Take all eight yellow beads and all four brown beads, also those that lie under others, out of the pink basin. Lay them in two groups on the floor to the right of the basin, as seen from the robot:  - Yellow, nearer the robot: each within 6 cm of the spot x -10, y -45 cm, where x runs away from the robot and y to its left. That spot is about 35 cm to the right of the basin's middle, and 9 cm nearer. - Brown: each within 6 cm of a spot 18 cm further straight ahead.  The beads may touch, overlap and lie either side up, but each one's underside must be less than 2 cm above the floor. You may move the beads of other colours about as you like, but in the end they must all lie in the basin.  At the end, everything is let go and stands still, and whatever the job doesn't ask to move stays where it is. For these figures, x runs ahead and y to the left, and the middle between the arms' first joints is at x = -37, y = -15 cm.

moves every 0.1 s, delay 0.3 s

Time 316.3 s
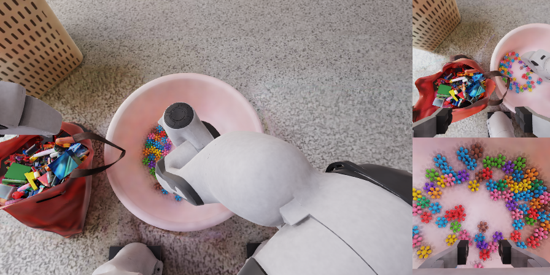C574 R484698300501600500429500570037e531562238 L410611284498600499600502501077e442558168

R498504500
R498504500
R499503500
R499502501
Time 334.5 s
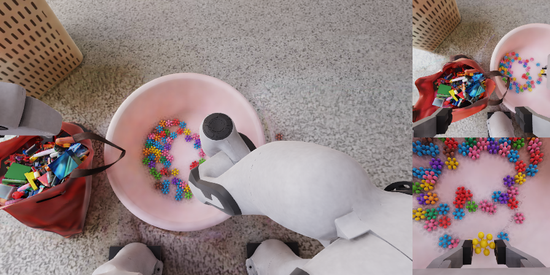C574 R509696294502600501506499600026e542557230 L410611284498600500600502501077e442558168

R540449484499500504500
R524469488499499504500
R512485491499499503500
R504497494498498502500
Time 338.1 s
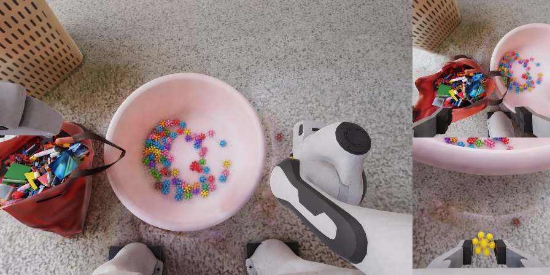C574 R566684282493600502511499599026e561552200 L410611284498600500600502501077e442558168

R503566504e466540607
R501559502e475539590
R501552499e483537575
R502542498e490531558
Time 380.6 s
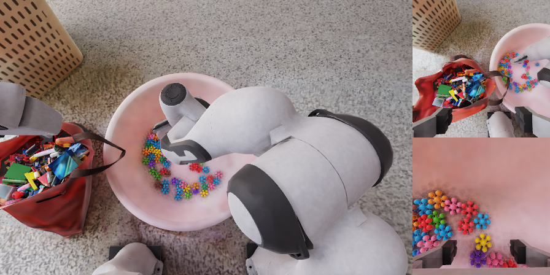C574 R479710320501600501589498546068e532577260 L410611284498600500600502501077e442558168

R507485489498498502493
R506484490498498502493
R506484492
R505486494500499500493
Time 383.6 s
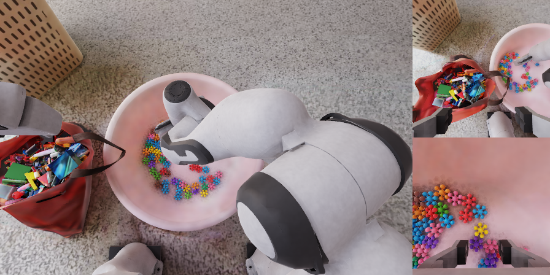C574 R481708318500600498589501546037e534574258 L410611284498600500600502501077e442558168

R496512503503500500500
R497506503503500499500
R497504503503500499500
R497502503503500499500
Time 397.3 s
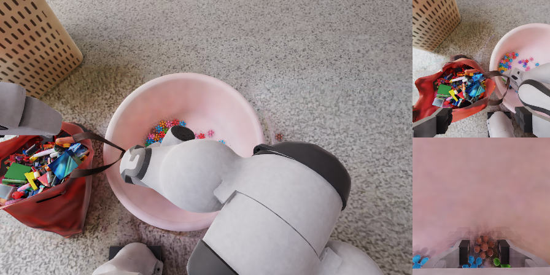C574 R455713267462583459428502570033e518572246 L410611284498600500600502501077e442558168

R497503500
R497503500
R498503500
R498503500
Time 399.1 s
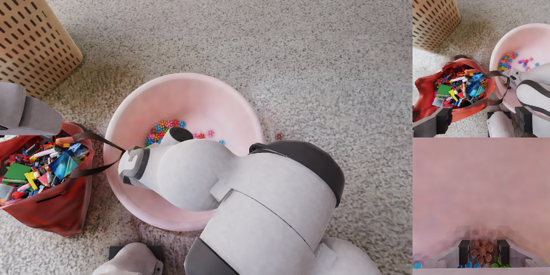C574 R454714267462583459428501569035e517573246 L410611284498600500600502501077e442558168

R504503496499500500523
R505504495499500500515
R506503495499499499515
R506504494499499499505
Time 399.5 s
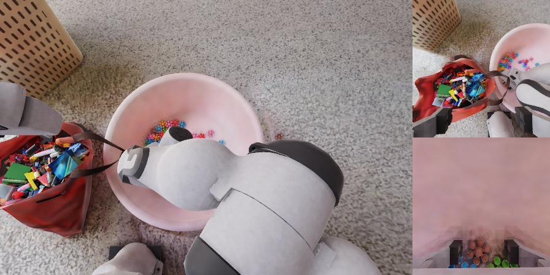C574 R453714268461583460428500570055e517573246 L410611284498600500600502501077e442558168

R510495498499499499505
R514487502
R518477508
R522467512
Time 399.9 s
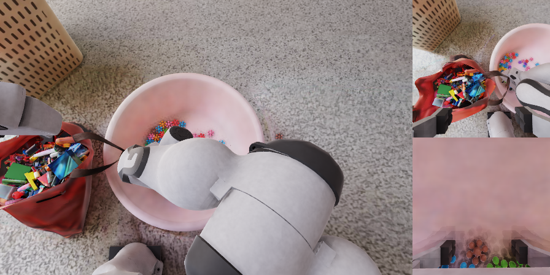C574 R453714268460582460429500570070e517573247 L410611284498600500600502501077e442558168

R523463513499499499495
R521459511499499499495
R517464505499500498493
R514470499499500498493
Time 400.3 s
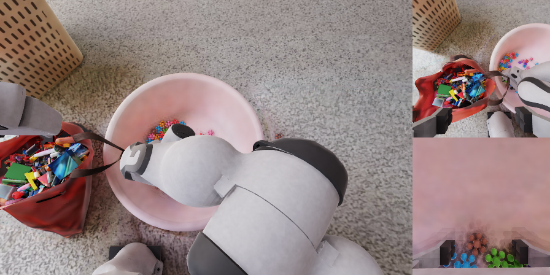C574 R455713270460582460429500570071e518573247 L410611284498600500600502501077e442558168

R512476495499500497493
R512479494499500497493
R511480495498500497493
R510480495499500497495
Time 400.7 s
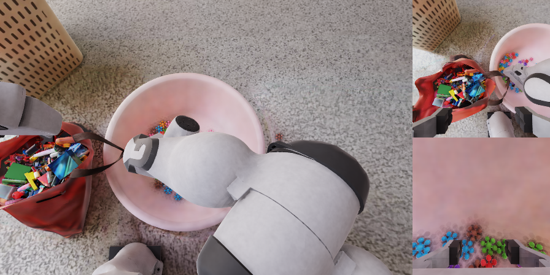C574 R457708274459582460428498570053e521570246 L410611284498600500600502501077e442558168

R508480497499500498506
R505481500
R502485502
R499490503
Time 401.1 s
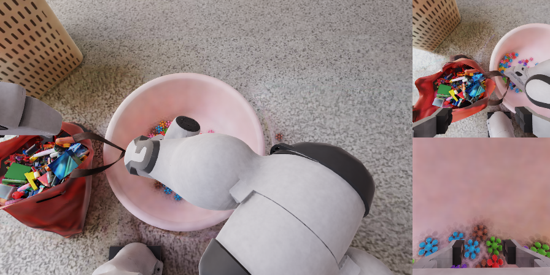C574 R459707272461582458428502569047e522569244 L410611284498600500600502501077e442558168

R498496502
R498502501
R498505501
R498505501
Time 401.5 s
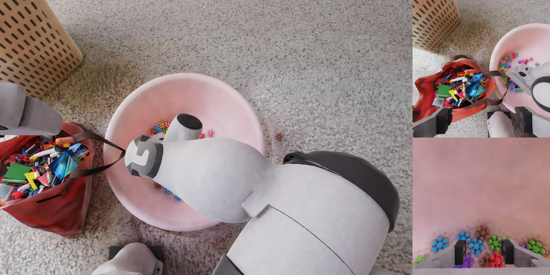C574 R460703272461582459428501570042e525566241 L410611284498600500600502501077e442558168

R498505501
R498505501
R498505501
R498505501
R497504502
R497502503
R497501504
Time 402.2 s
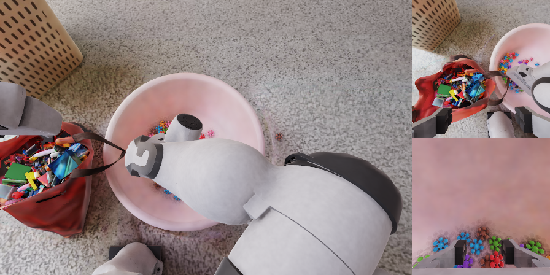C574 R460703272461582458428501570042e525566241 L410611284498600500600502501077e442558168

R497500504
R498500502
hold
hold
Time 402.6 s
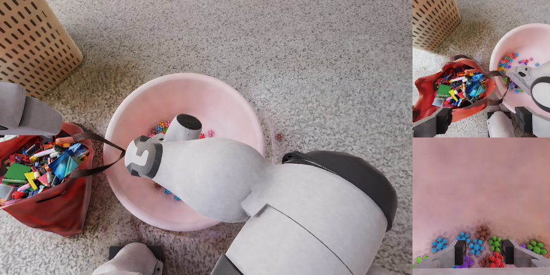C574 R460703272461582458428502570042e524566242 L410611284498600500600502501077e442558168

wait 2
R496504494501499500495
R492508489501498501495
R488515485501498501493
R485521482501498501493
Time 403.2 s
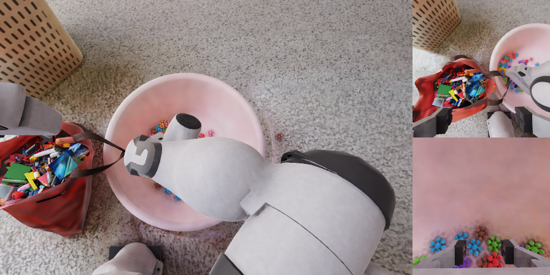C574 R459703272461582458428501570042e524567242 L410611284498600500600502501077e442558168

R487522487501500502493
R490522492500501502493
R493518497500502502495
R495514500500502502493
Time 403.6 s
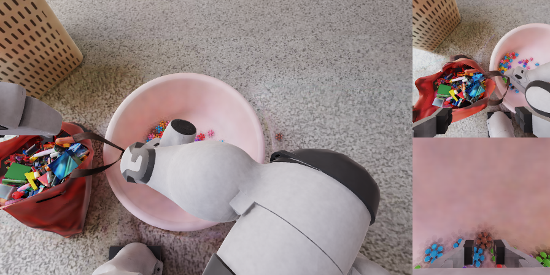C574 R457707268464583458426502567024e521568243 L410611284498600500600502501077e442558168

R495510501500502503495
R495507501500502503493
R496505500500502503496
R496503500500502503500
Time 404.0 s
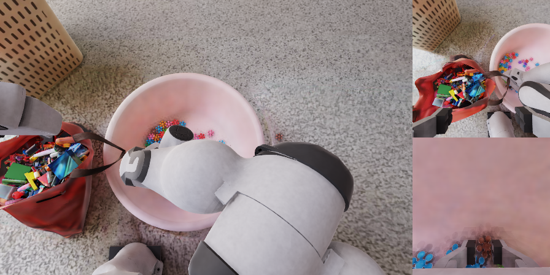C574 R456713267464583458426502567004e518572246 L410611284498600500600502501077e442558168

R497503500500502502500
R497503499
R497503499
R497503499
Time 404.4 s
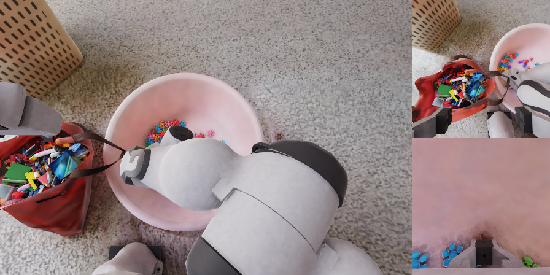C574 R456714267464583458426502567000e518573246 L410611284498600500600502501077e442558168

R497503499500502502506
R497503499
R498503499
R499503499
R499503499
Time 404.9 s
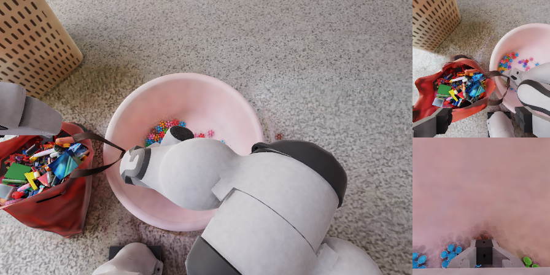C574 R455714267463583458426501568000e518573246 L410611284498600500600502501077e442558168

R500503499
R500503499
R500503499
R500503499
R500503499
R500503499
R501503501
R502504503
R504505507
R507506511
R510506518
R513507523
R506505512
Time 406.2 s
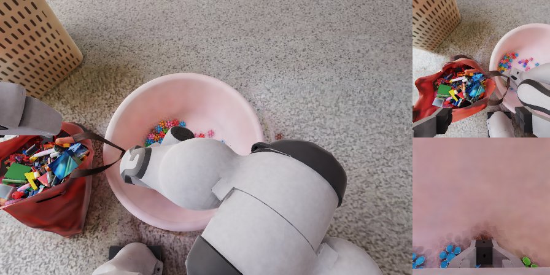C574 R455714268462583459427500568000e518573247 L410611284498600500600502501077e442558168

R498503499
R495501492
R494500489
R495500491
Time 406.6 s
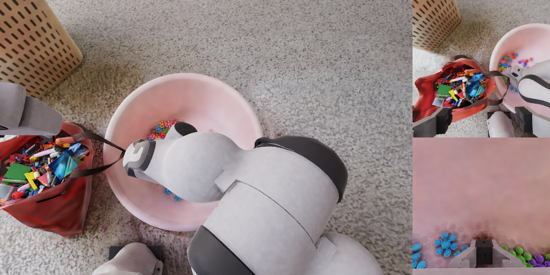C574 R456715271460582460428499570000e518574248 L410611284498600500600502501077e442558168

R497501492
R498495494
R499489495
R502473499499501498500
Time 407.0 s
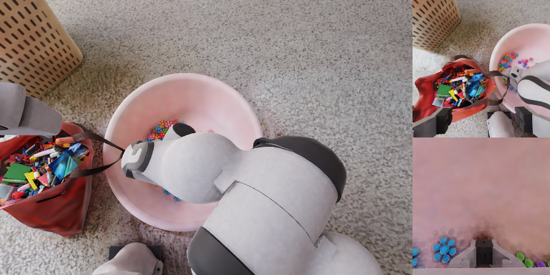C574 R455714270460582459427499569000e518574248 L410611284498600500600502501077e442558168

R506457502499504498500
R513452510499506498535
R521451515499507498535
R527460513498505497525
R529469509498503497500
R524478502497502497500
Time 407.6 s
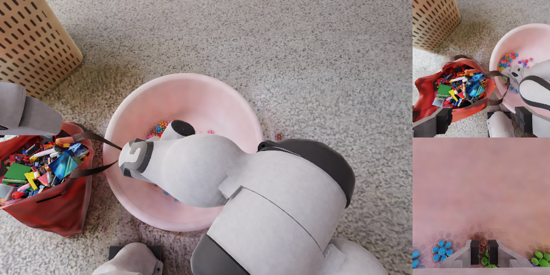C574 R453709273458582461430498572021e520572246 L410611284498600500600502501077e442558168

R519483497498501497500
R515485494498500497500
R513485493498500497500
R512485494498500498500
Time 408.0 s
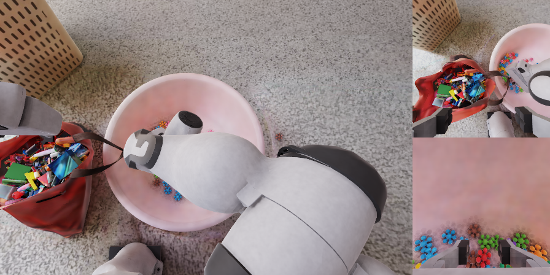C574 R458704278456582463434498575035e523568244 L410611284498600500600502501077e442558168

R512484494498500498500
R510484496
R507486498
R504489500
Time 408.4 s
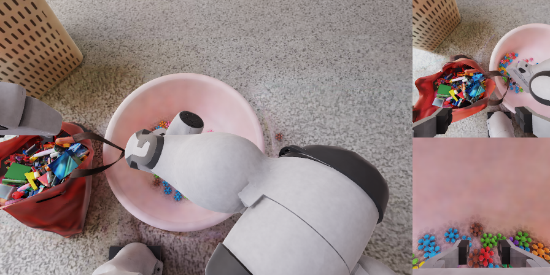C574 R458704277457582463433499575035e524568243 L410611284498600500600502501077e442558168

R501494501
hold
R498503501
R498504501
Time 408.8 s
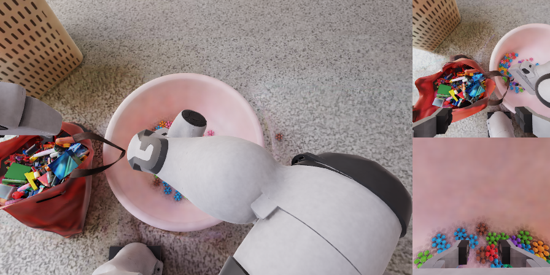C574 R461700276458582462434501575035e526565241 L410611284498600500600502501077e442558168

R498504501
R498504501
R498504501
R498504501
R498504501
R498504502
R498503502
R497501503
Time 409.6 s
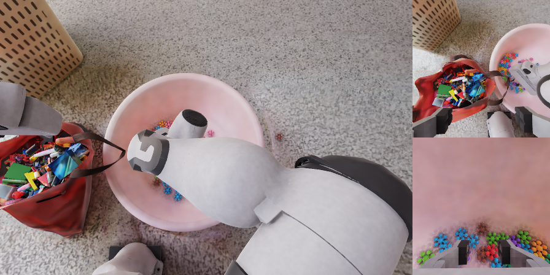C574 R461699276458582462434501575035e527564240 L410611284498600500600502501077e442558168

R497500503
R497500503
R499500502
hold
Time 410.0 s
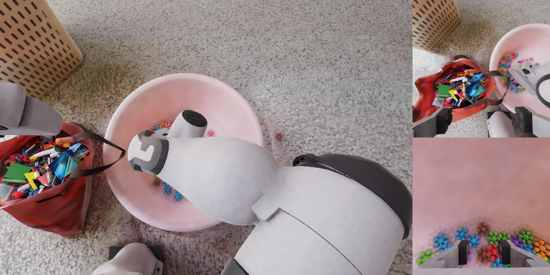C574 R461700276458582462434501575035e526565241 L410611284498600500600502501077e442558168

hold
hold
R495509494
R491519489
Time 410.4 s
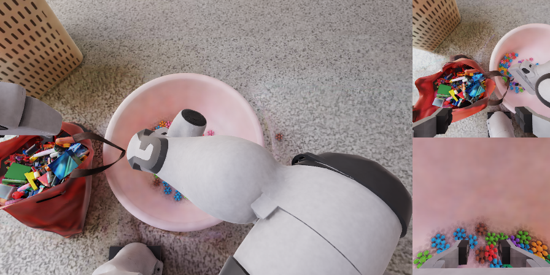C574 R461700276458582462434501575035e526565241 L410611284498600500600502501077e442558168

R485529485
R480536483
R480534485
R482529488
R486521492
R489513495
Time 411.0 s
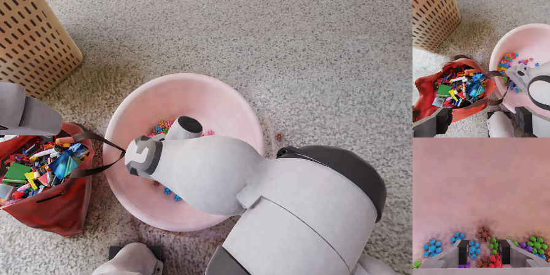C574 R458707272459582461433502574035e523569244 L410611284498600500600502501077e442558168

R491508497
R492504498
R494502498
R495501498
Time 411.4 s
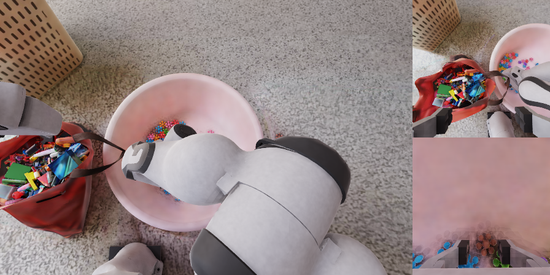C574 R455714270459582460433503574035e519573248 L410611284498600500600502501077e442558168

R496501498
R496501498
R496501498
R496501497
R498500498
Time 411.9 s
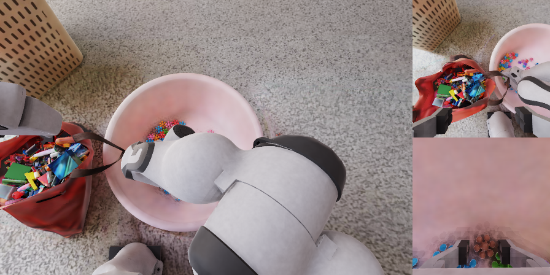C574 R454715270459582460433502574035e518574248 L410611284498600500600502501077e442558168

hold
hold
hold
hold
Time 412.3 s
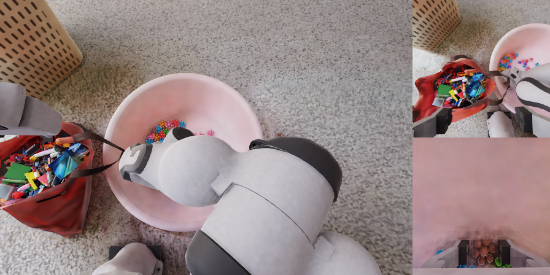C574 R453715269458582462433501575035e517574248 L410611284498600500600502501077e442558168

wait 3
R501501501
R501502500
R501502500500499499495
R501502500500499499495
R501502500499499499493
R500502499499499499493
R501495500499499499495
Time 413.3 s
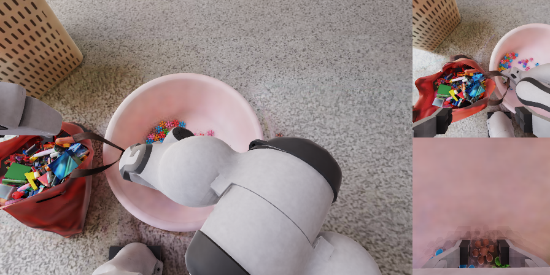C574 R453715269458582462434501575030e517574248 L410611284498600500600502501077e442558168

R502488501499499500493
R510476507499499500495
R517464514499499500495
R536451521500499499506
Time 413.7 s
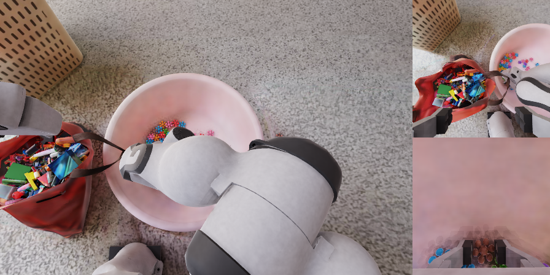C574 R453715269458583462434501575026e518574248 L410611284498600500600502501077e442558168

R553442525500500498500
R569440524503500494500
R578441521505500490500
R581445517509500487500
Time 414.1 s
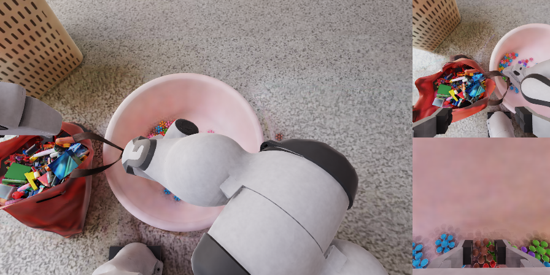C574 R458708277458583463432499573026e522569245 L410611284498600500600502501077e442558168

R580448514511500485500
R579451513513500483500
R579453514514500482500
R578454515515500482500
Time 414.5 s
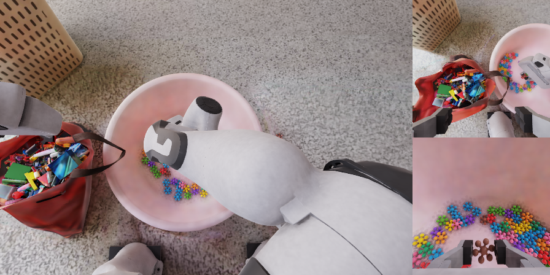C574 R477695287466589469431499572026e533561237 L410611284498600500600502501077e442558168

R578456516516500483500
R578457517516501484500
R578458517515501485500
R567464513512501489500
